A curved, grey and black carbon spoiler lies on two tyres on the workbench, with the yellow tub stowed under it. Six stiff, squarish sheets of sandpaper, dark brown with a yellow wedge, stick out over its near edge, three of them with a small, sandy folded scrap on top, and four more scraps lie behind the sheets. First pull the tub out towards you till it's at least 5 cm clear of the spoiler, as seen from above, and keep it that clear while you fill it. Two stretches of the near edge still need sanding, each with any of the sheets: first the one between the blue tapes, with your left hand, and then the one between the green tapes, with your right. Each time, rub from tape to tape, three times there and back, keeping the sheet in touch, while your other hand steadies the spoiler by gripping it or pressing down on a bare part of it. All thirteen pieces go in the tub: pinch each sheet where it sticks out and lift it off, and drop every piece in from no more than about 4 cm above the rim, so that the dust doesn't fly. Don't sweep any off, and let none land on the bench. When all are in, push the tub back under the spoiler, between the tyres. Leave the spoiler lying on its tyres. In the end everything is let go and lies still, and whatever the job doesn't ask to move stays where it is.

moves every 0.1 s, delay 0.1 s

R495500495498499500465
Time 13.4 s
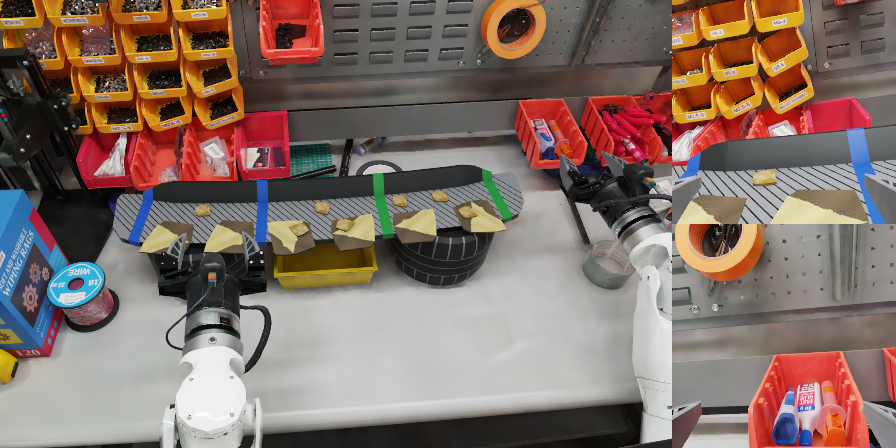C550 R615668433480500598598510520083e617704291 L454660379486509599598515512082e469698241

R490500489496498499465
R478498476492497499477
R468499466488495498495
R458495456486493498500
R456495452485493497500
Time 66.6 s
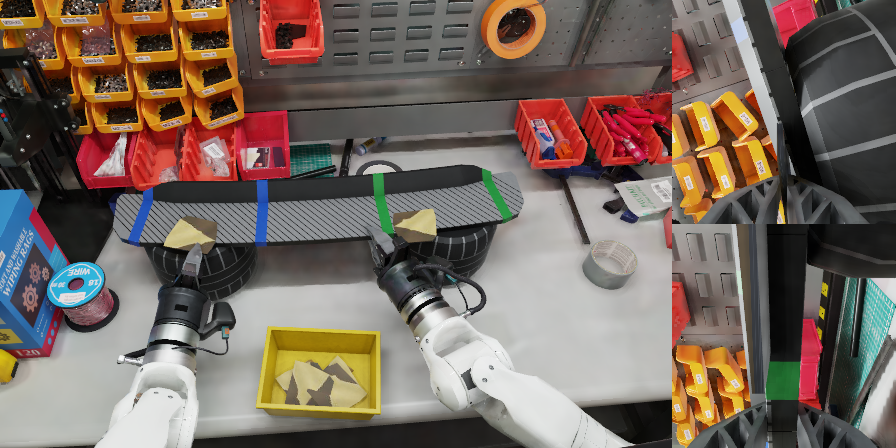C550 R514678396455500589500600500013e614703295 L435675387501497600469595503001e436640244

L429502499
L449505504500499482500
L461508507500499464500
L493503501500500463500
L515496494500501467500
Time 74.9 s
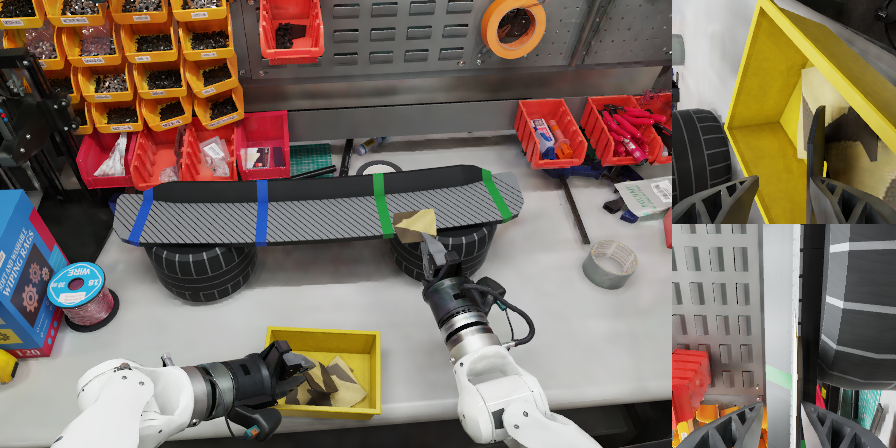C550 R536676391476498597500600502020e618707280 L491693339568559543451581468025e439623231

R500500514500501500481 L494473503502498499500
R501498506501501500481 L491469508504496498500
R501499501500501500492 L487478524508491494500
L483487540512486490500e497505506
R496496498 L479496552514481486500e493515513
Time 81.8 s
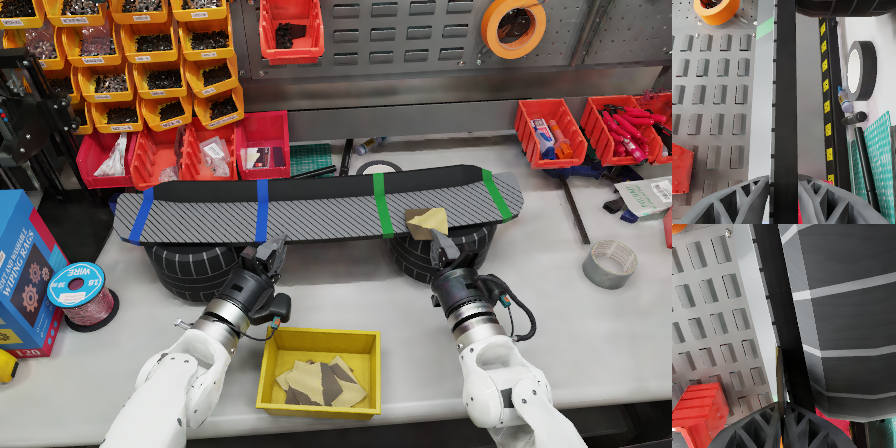C550 R538675394478498598479598498001e602710266 L479678393544500590500600500013e437652252

R484500497e500500510 Le500500500
R476500497
R466503496503500487500
R462506493505499476500
R481503497504499484500
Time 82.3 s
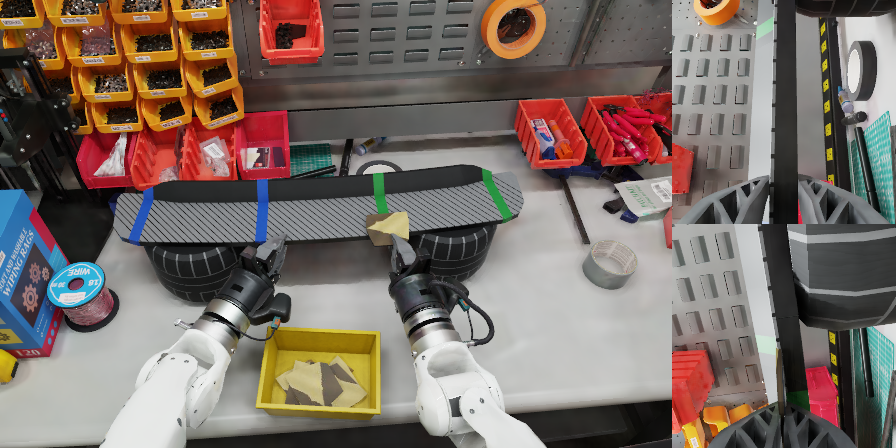C550 R522676392478498598495600501001e596709271 L479678393544500590500600500013e437652252

R490501498501498495500
R497501499
R497501499
R498501499
R498501499
R498501499
R498501499
hold
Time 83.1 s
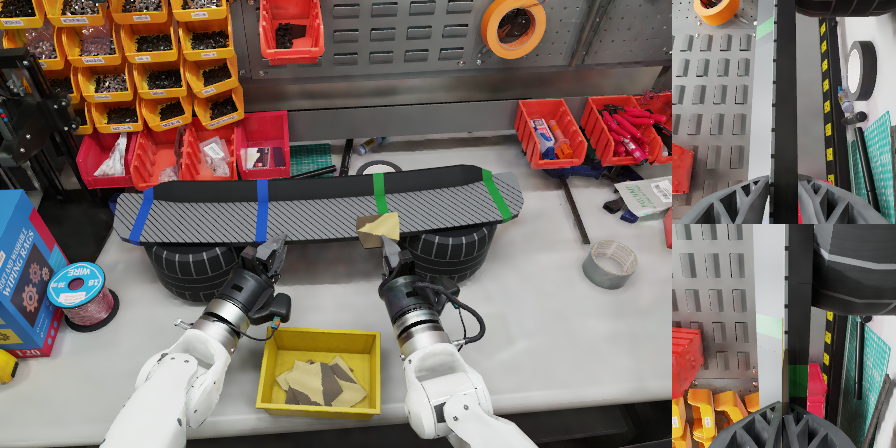C550 R520676391477498597500600502000e597709275 L479678393544500590500600500013e437652252

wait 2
R510497501504501483500
R520494503508501465500
R539496506506501476500
R554499509502501494500
R569501511e543500482
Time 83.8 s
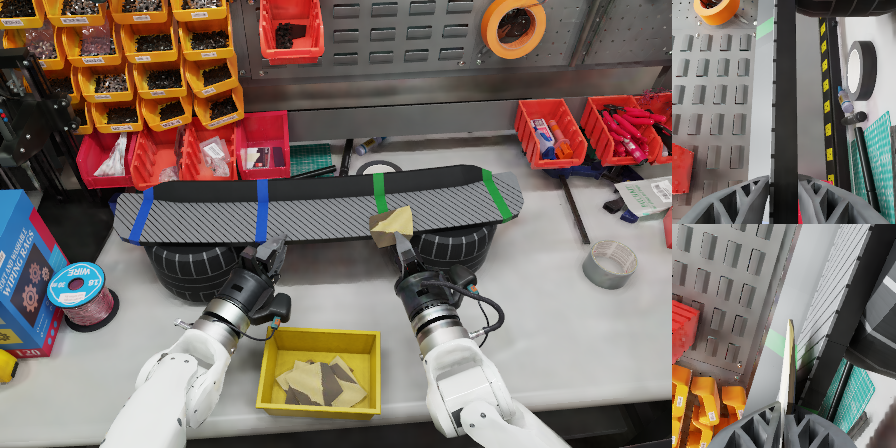C550 R528675392475498597529595510001e608708279 L479678393544500590500600500013e437652252

R577501513e545498478
R581501514
R581500515500503499500
R574500514500503499500
R567500513
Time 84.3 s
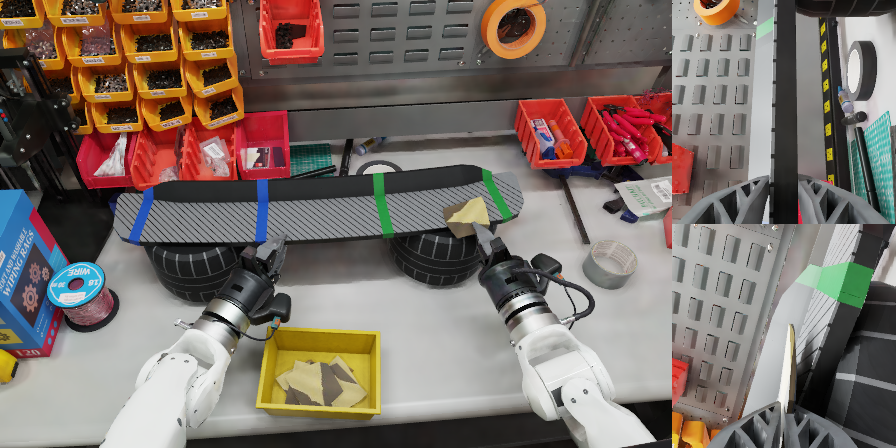C550 R563675397475498597529595509001e629706270 L479678393544500590500600500013e437652252

R550504514496502517500
R538507515492502534500e477510481
R512502504491501535500e461515482
R494495494492502531500
R468495489496501518500
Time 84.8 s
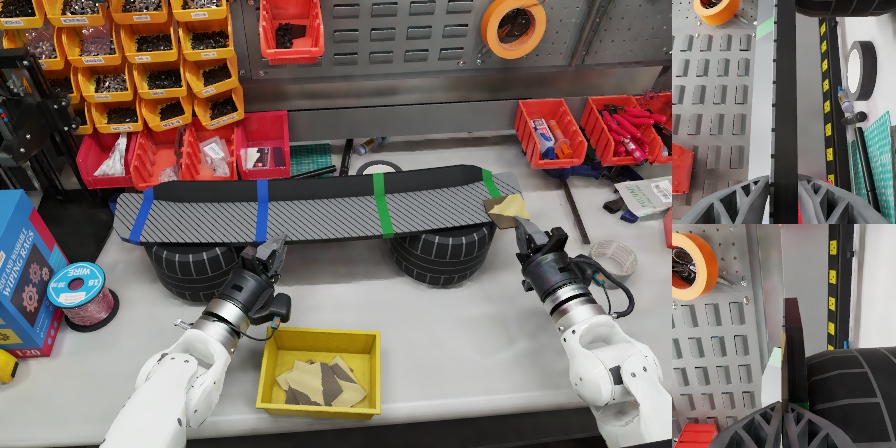C550 R578676401476498597488599499001e627707263 L479678393544500590500600500013e437652252

R451498488499500505500
R434499487
R428499487
R423499486
R424499487e449500505
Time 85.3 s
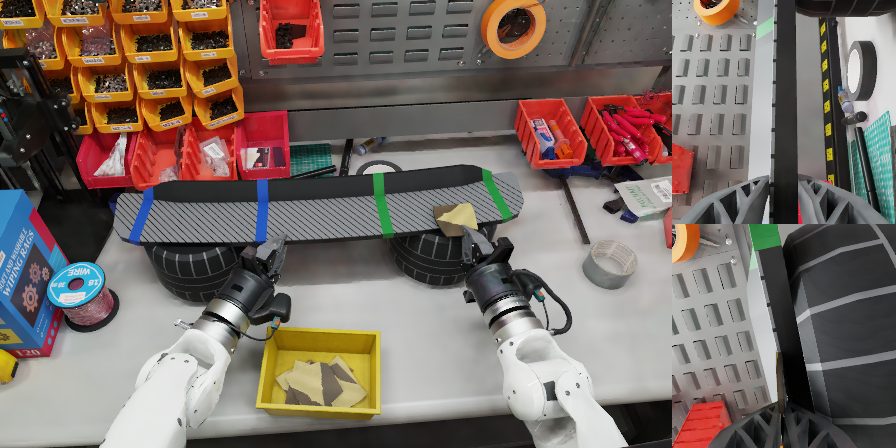C550 R551675395477498597479598497001e611710264 L479678393544500590500600500013e437652252

R431499490e451497503
R461499495e478498507 Le500499499
R488499499e502500512 Le500499499
R479499498
R469502497504501488500
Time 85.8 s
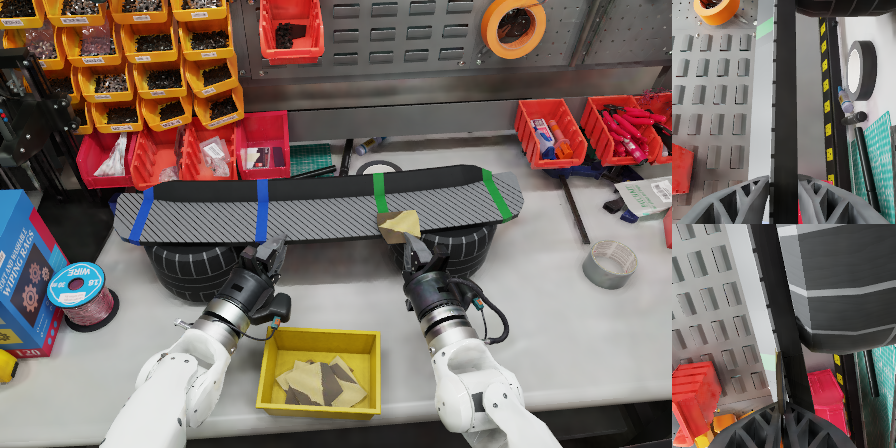C550 R528675392477498597479598497001e597709268 L479678393544500590500600500013e437652252

R466505495506500476500
R486497494504501484500
R495490488501500496500
R498486480499496499500 L500500499500500500518
R496483474497493499500 L500500499500500500518
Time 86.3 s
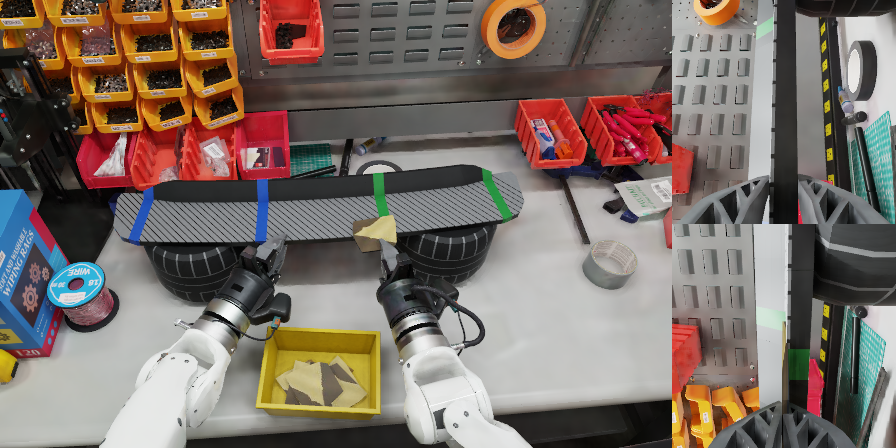C550 R518676388475500597501600500001e595709273 L479678393544500590500600500015e437651252

R490485465493486498500 L496499491500500500513
R483489458490480496500 L492498483
R482498452487479492500 L482497469498499500500
R481506449485480489500 L477495458497498501500
R480511447484480488500 L465486459493494503500
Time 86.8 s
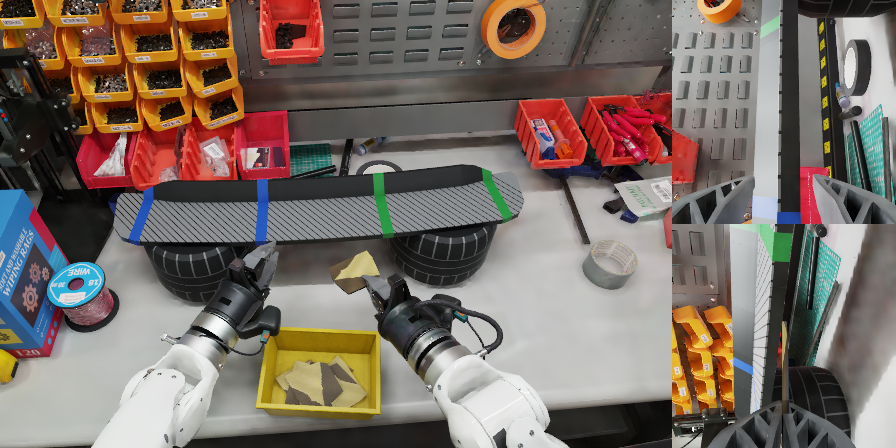C550 R509678364446529579519596478001e598709273 L472676383542501591499600499029e437641244

R479512448484480487500 L460480465488490504500
R482511455486483489500 L457473469487489505500
R490500479494492495500e487495513 L478480482493494503500e512465478
R498495498e502497513 L496490494e505488493
R494503487495495497500 L487490487494496502500
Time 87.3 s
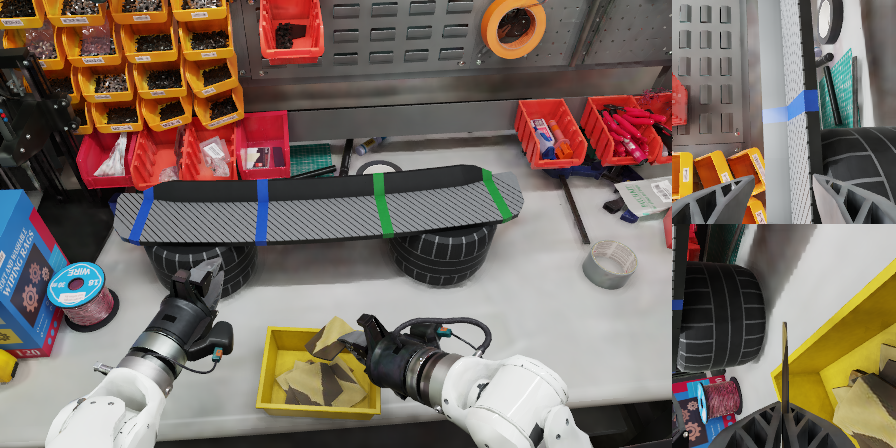C550 R501684346437552558540586467001e591707278 L456669371529517594496598483029e440620229

R494504487495495496500 L483489488495495502500
R497498497e491499494 L492488496
R500498501e503500504 L504499500
R502498503e510500513 L502499500
R502497503e510500513 L502499500
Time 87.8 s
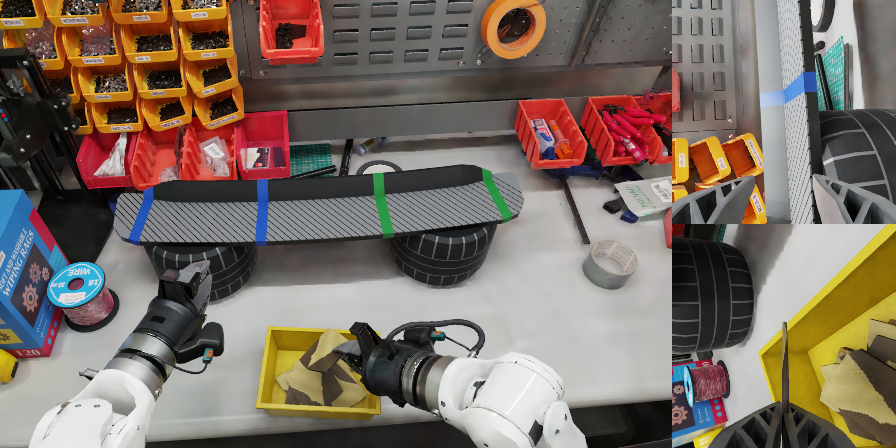C550 R500685342435556552544583466001e587706275 L452667368525522594495597478029e443616226

R501497502e509500512 L502499500
R501498501e509500512
Re510500513
Re510500513
R499519495498498498500 L500499499
R497538490496496497500 L499499499499500501500
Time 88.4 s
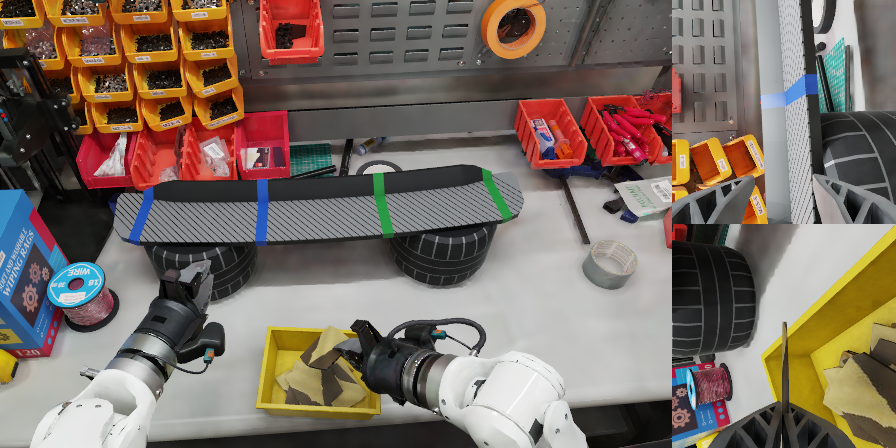C550 R499686342435555552543583466001e587707275 L452666368525522594495598479029e443616226

R499532492496498497500 L498499499
R500513497
hold
hold
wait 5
R500500499500500500526
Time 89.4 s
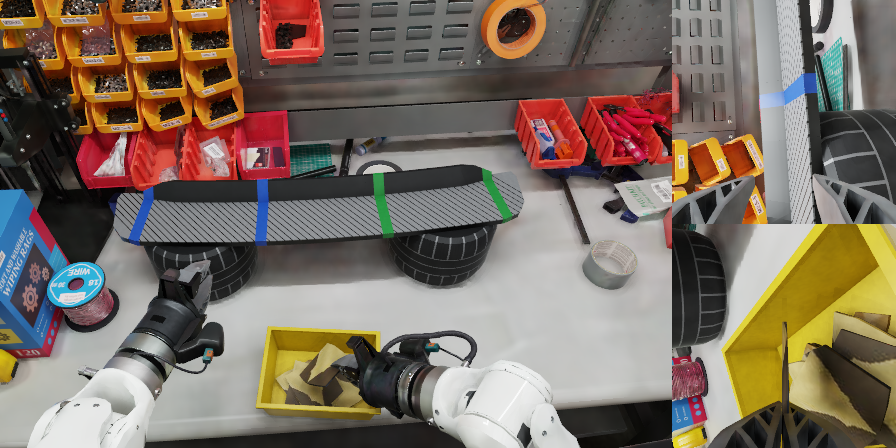C550 R499694340436559549546581464001e591708272 L452666368525523594494597478029e443615226

R500500500500500500526
R500500500500500500519
hold
R498495498500497500500
R496491497500494500500
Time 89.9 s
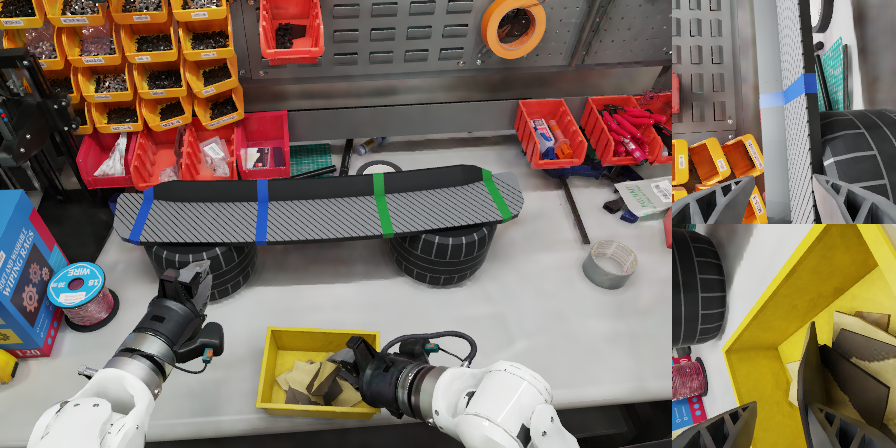C550 R499694340435559548547581464026e591708274 L452666368525523594494597478029e443615226

R493482494501490500500
R490477490501486500500
R492484480502488501475e539487565
R498493475506492501475
R495509463503492502487
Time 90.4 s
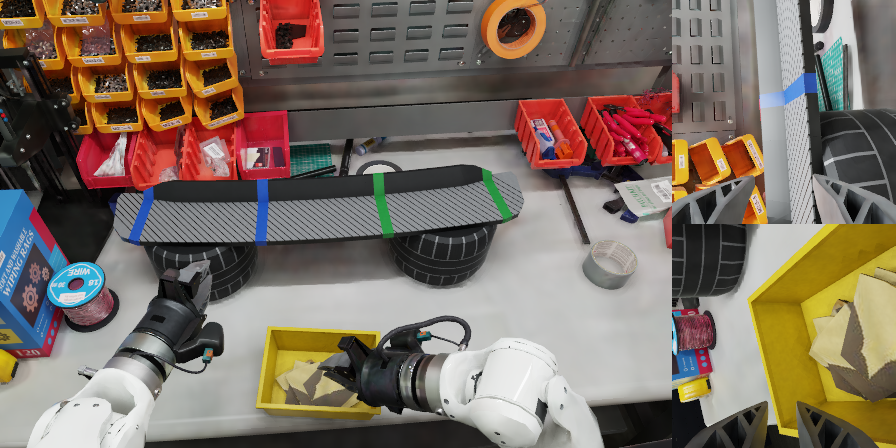C550 R494687330426557535551582476000e601704291 L452666368525523594494597478029e443615226

R497521467501494502500
R499535481500496501500e534506485
R500541491e535503486
R503536499
R502527499
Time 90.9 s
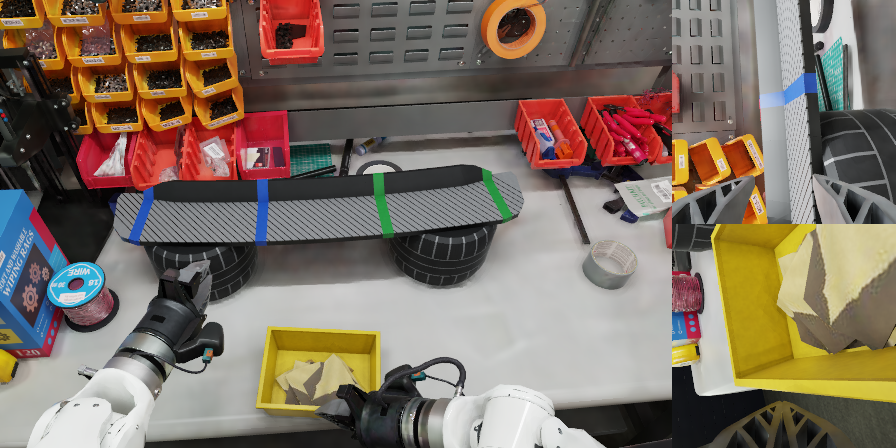C550 R493699322422554532550584480000e612707285 L452666368525523594494597478029e443615226

R500513500
R501506499
hold
hold
R497500506
R495500512500501500500
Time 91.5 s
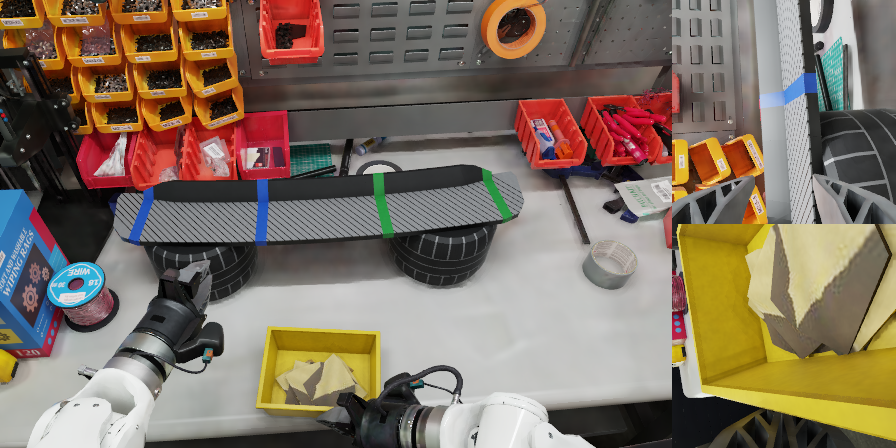C550 R493704322422555531551584479000e615707283 L452666368525523594494597478029e443615226

R499499524501505501500
R503499531501507501500
R506500539501509501500
R506499544501511501500
R506499546501511501500
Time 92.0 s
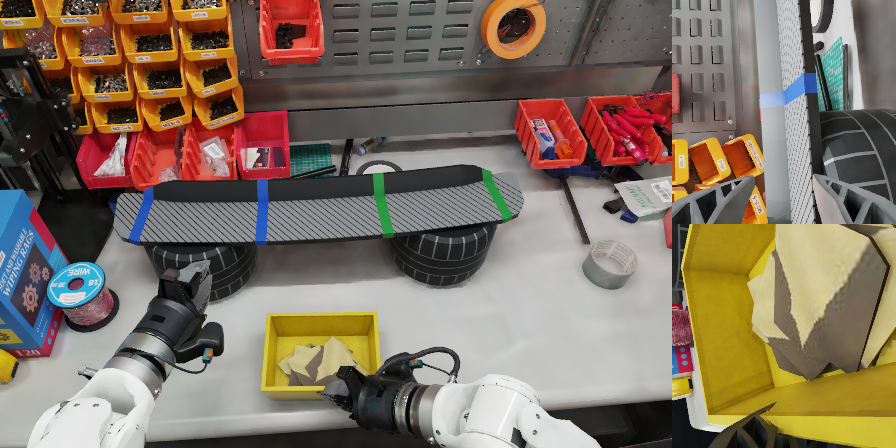C550 R494704336425554539548584475000e612707285 L452666368525523594494597478029e443615226

R504499545501511501500
R503499546501511501500
R502499545500510502500
R502499537500509501500
R502499528501507501500e488500502
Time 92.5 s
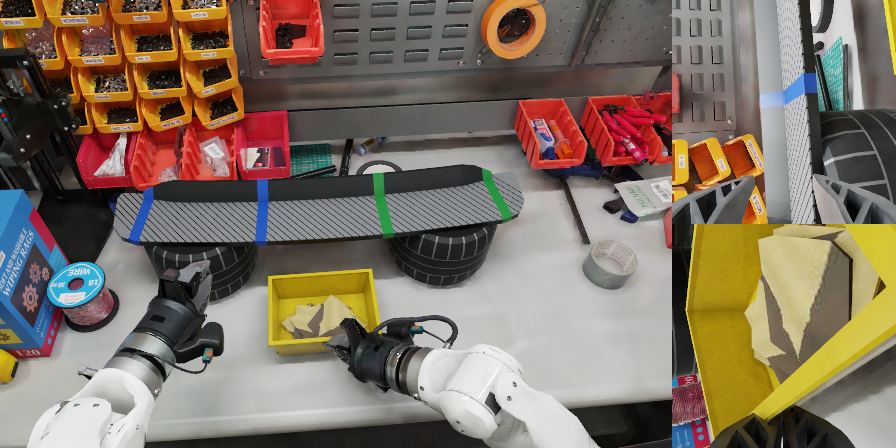C550 R496704359433552554540585467000e608706289 L452666368525523594494597478029e443615226

R500499513501503501500e492501499
R501500505
hold
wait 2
R498500508500501500500
R496501515500502500500
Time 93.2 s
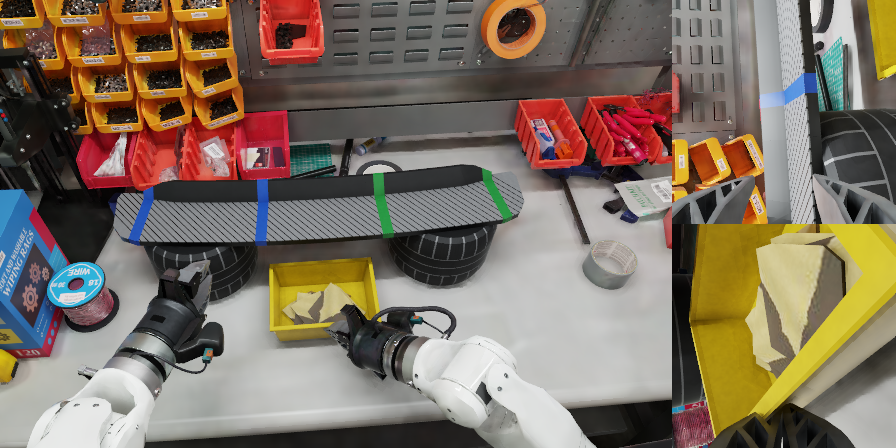C550 R495704362435551556539586467000e605705289 L452666368525523594494597478029e443615226

R495500526500504500500
R494499532500505500500
R496498536501506501500
R498499537501506501500
R500500537501505500500
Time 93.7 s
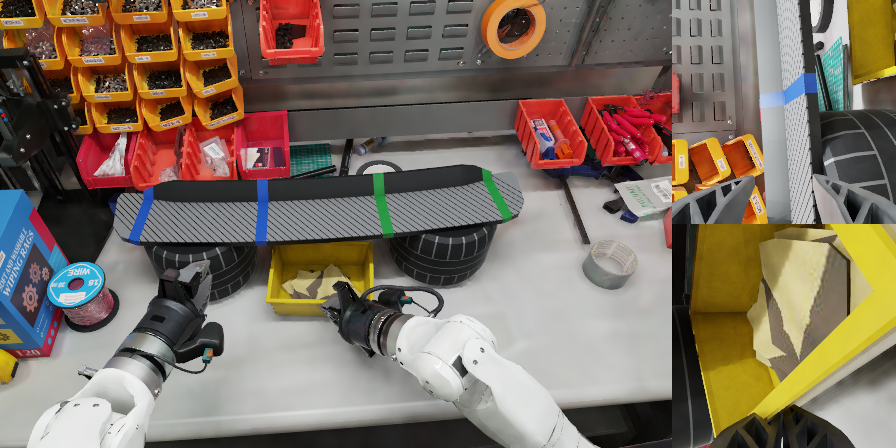C550 R493704377439550561535586464000e599703295 L452666368525523594494597478029e443615226

R501499536500505500500
R502499529e489494508
R502499523e492495506
R503498504
R503496488
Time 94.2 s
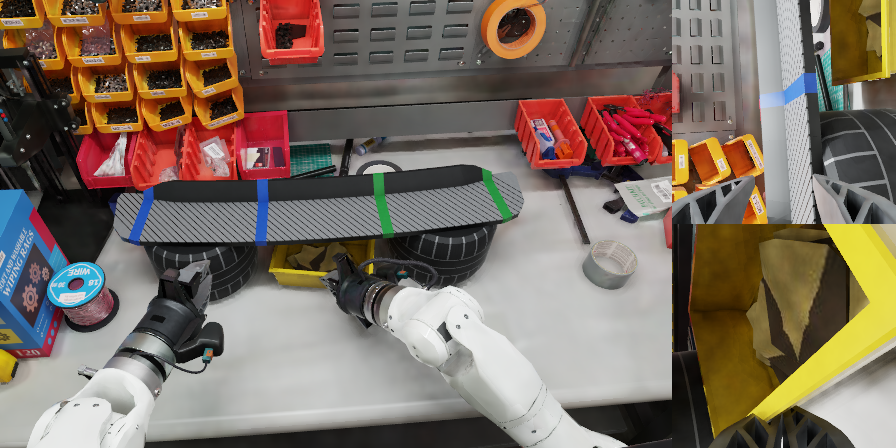C550 R494704389442550564534586463000e596701298 L452666368525523594494597478029e443615226

R511488472501499500520
R521481465500499500520
R532470464500500500515
R536465464
R529471475e514505490
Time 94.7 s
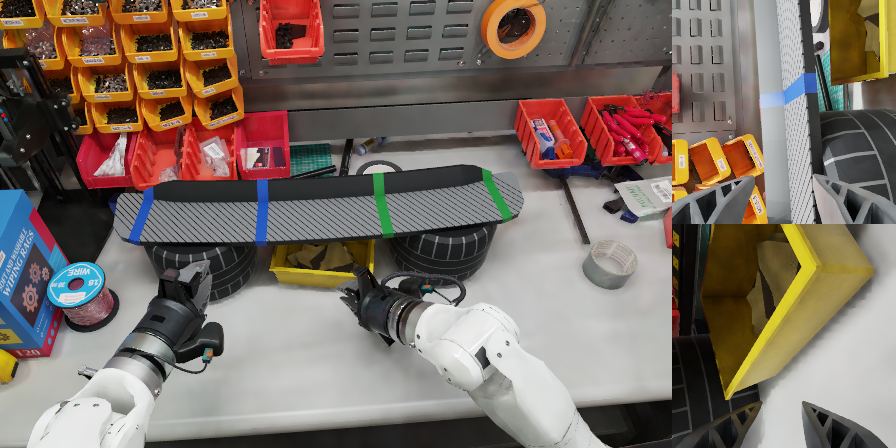C550 R503696374442551563535586462020e601703294 L452666368525523594494597478029e443615226

R520481484e509504493
R509492492
R503496497
hold
hold
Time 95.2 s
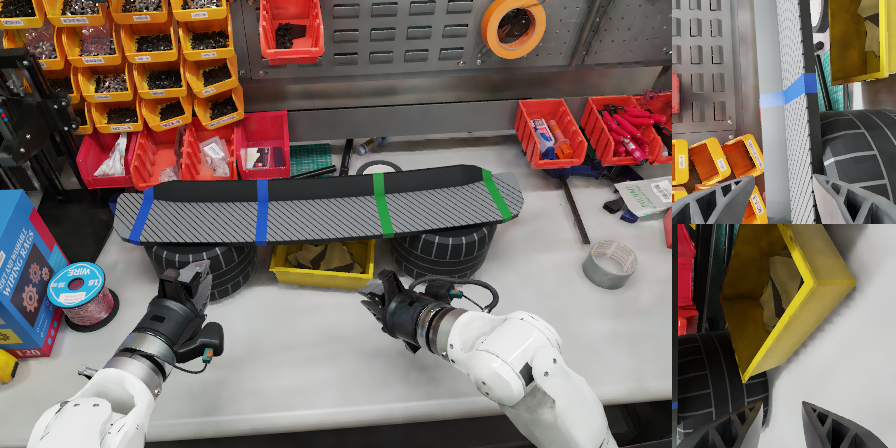C550 R510689369442550564534586463020e604705292 L452666368525523594494597478029e443615226

hold
hold
hold
hold
hold
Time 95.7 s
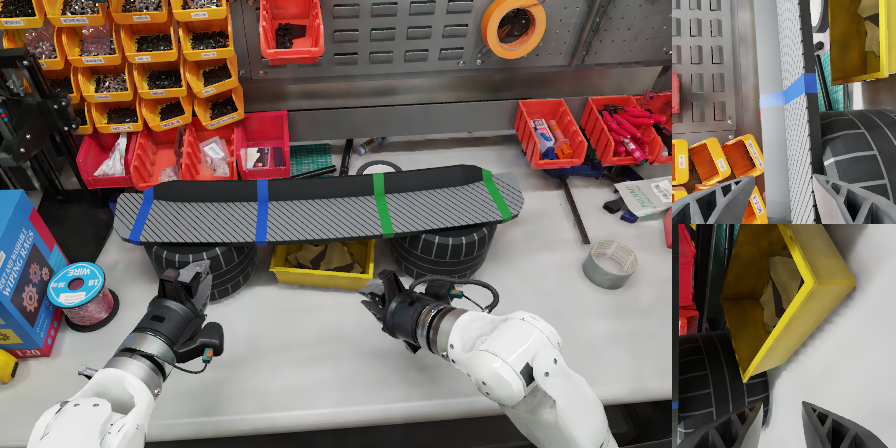C550 R510689369442550564534586463020e604705292 L452666368525523594494597478029e443615226

hold
hold
hold
hold
hold
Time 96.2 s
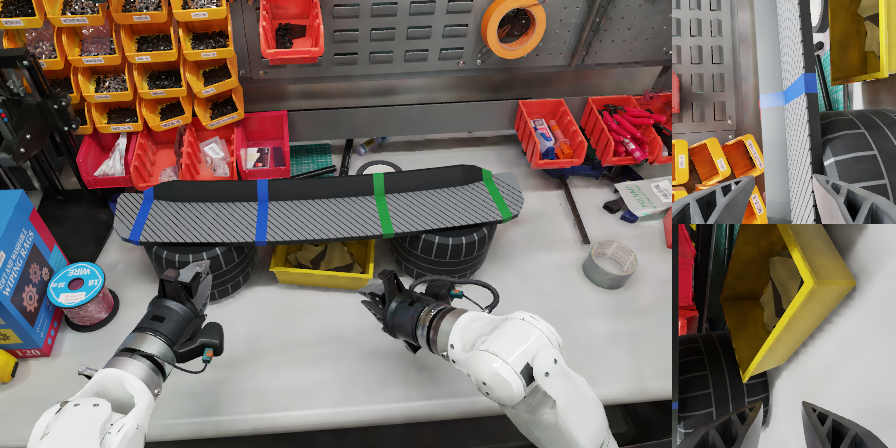C550 R510689369442550564534586463020e604705292 L452666368525523594494597478029e443615226

done
